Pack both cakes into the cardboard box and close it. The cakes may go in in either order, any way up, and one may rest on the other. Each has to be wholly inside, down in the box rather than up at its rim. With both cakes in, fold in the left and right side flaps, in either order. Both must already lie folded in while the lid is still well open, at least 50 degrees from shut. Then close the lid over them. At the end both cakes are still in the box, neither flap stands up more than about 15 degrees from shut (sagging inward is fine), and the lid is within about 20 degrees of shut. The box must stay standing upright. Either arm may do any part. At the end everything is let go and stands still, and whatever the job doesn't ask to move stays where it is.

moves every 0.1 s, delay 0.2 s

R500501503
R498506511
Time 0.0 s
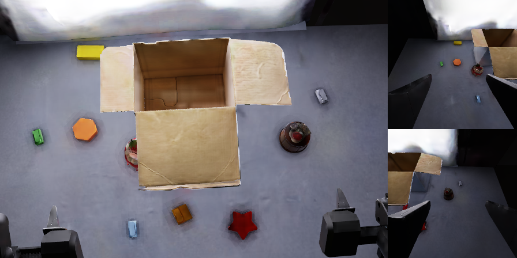C573 R566654278495563577600498508086 L442653268493564577600501508086

R496512521501500502500
R494519530502501503500
R493524536503501503500
R492531540503501504500
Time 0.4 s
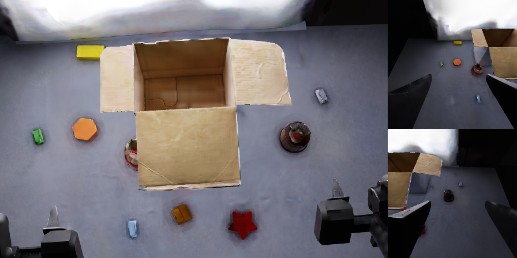C573 R565658284495563577600499508085 L442653268493564577600501508086

R491536541502501504500
R490539540503501505500
R489541536503501504500
R489542531503501504500
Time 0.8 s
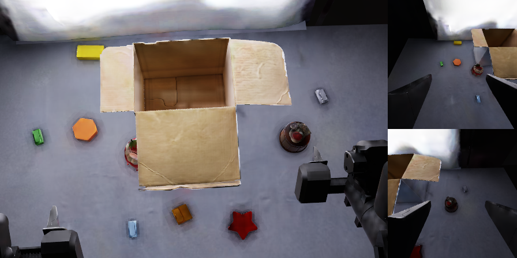C573 R562671299493560580600504506085 L442653268493564577600501508086

R491540526502502504500
R491536520502501504500
R493531515502501503500
R495523510502500502500
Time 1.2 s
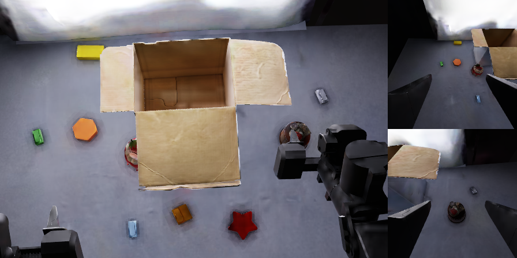C573 R558688310491557582600509504085 L442653268493564577600501508086

R497514506
R498506502
hold
hold
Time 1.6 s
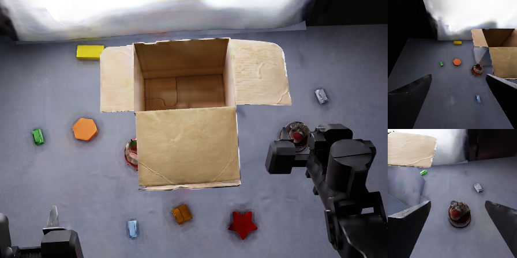C573 R557696314491555583599511504085 L442653268493564577600501508086

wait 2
R499505503500500501470
R499510506500501501470
R499513507500500500482
R499511506
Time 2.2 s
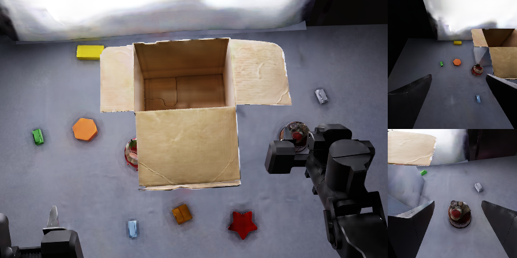C573 R557697314491555583599512503063 L442653268493564577600501508086

R499510505
R499510505
R500510505
R499510505
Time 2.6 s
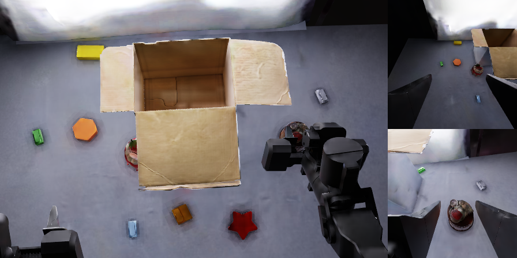C573 R556702316491556583599512503054 L442653268493564577600501508086

R499508505
R499504503
R499502501501500500460
R500501501501500500460
